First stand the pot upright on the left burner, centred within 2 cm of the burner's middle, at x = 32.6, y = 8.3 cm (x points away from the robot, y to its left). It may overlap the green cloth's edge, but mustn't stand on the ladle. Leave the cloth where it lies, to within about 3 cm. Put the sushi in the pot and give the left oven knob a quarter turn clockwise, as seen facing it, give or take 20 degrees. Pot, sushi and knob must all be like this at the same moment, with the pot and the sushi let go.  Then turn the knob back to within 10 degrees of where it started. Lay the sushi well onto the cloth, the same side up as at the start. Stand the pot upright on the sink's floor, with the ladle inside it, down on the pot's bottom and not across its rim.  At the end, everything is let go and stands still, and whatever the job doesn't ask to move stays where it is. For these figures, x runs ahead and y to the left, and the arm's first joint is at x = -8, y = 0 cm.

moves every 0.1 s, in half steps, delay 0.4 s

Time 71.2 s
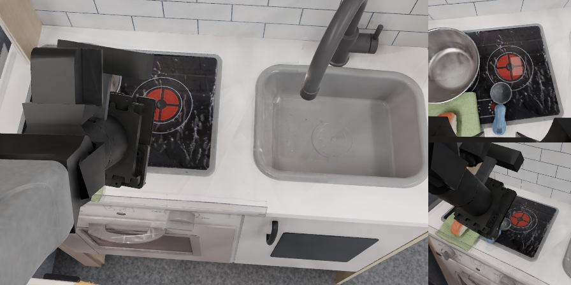C566 R471645305508584554599501484042

R504514524
R503514521
R504516520
R504518515
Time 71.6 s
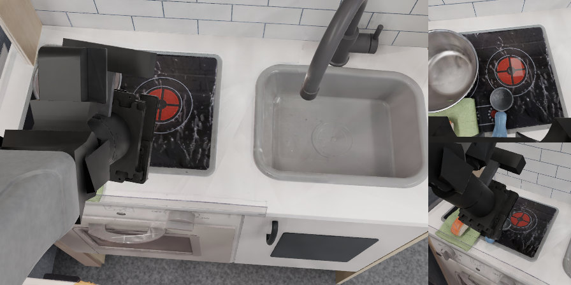C566 R471647308509583556599501484042

R504516511
R504512506
R503512504
R504512502
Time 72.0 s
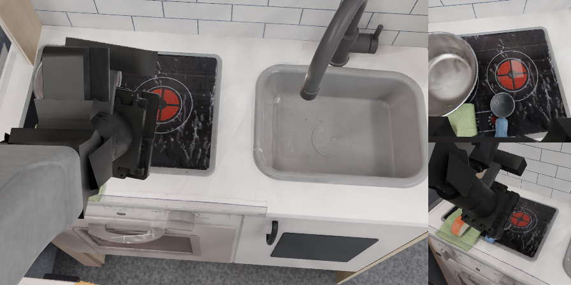C566 R471648310509582557599501484042

R504512500
R503514499
R503510499
R504504502
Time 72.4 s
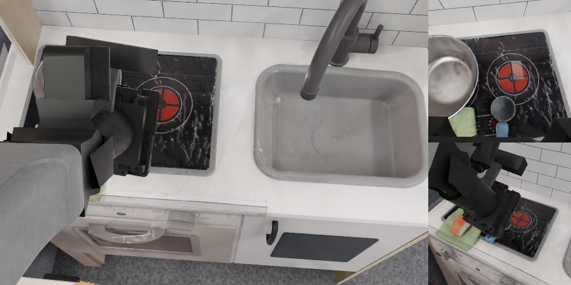C566 R471648311509581558599501484042

R503498504
R503496504
R502496505
R500498504
